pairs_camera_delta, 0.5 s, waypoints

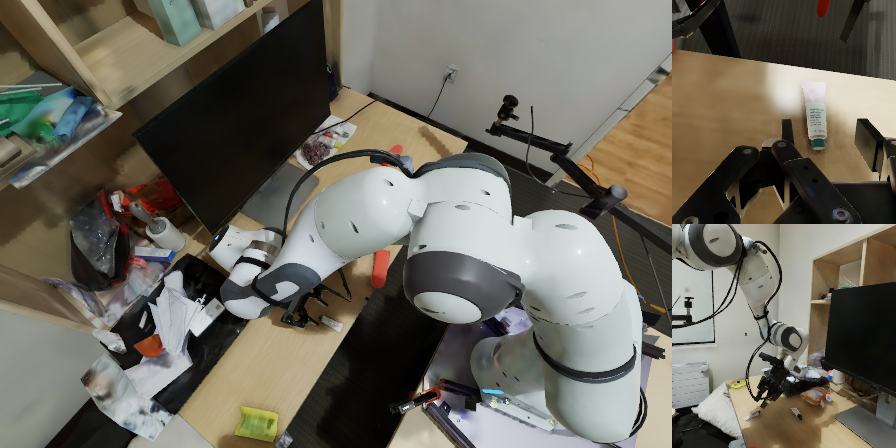R -45 236 859, 58 60 54, -42 80 -44, 50. Camera 921, 0 -47 -88

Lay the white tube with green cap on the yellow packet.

position x=+14 y=+18 z=+15 rotation rx=+0.3 ry=+0.1 rz=-0.6 grip=+1
